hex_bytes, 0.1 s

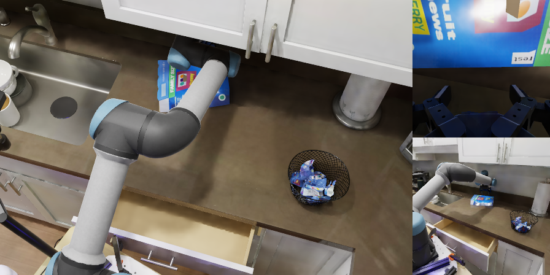R -39 1301 1137, 0 94 34, -100 0 2, 85. Camera 1371, 0 86 51, 100 0 0

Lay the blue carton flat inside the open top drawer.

830807839800800800002
